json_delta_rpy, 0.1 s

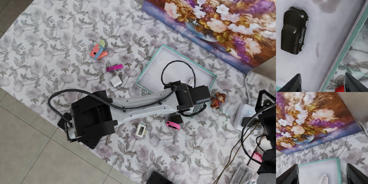R 443 -278 250, 83 37 -42, 1 -76 -65, 58. L 324 -20 74, 22 12 -97, -93 -28 -24, 52. Camera 161 21 769, 16 11 -98, 53 -85 -1

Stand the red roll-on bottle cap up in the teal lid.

{"left": {"position": {"x": -5.5, "y": 3.8, "z": -0.4}, "rotation": {"roll": 2.0, "pitch": 0.7, "yaw": -3.4}, "grip": 0.54}}
